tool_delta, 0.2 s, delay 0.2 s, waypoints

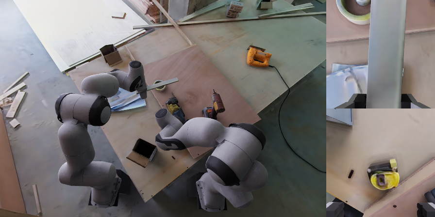R 94 1092 345, 31 93 -18, 30 9 95, 78. L -142 1068 687, 0 100 1, 38 1 -93, 33. Camera 1224, 2 89 45, 100 -2 0

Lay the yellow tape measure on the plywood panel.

R519496531489494488499 L566508504499499499467
